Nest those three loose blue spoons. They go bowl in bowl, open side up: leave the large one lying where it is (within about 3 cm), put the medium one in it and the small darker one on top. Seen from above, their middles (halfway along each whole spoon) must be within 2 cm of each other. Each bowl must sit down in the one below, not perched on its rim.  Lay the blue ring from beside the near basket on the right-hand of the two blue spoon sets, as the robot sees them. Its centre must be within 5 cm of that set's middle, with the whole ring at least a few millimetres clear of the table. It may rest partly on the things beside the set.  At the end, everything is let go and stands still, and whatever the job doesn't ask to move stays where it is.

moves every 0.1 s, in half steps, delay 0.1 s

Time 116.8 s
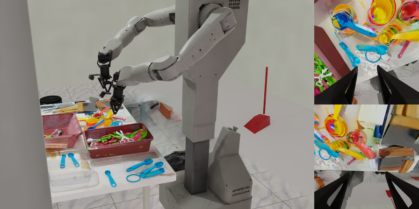C520 R422668799500600500462500593089e472580888 L444684738484599502512500599048e526601663 E509554

hold
hold
hold
hold
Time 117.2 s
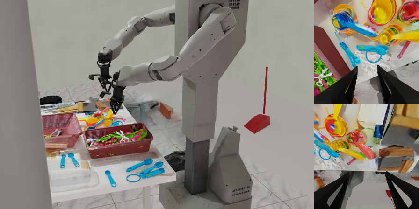C520 R422668799500600500462500593089e472580888 L444684738484599502512500599048e526601663 E509554

hold
hold
hold
hold
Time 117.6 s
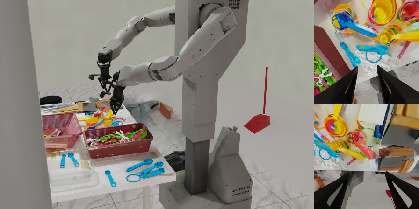C520 R422668799500600500462500593089e472580888 L444684738484599502512500599048e526601663 E509554

hold
hold
hold
hold
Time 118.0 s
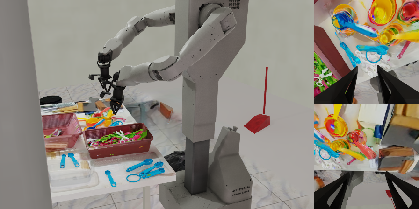C520 R422668799500600500462500593089e472580888 L444684738484599502512500599048e526601663 E509554

done
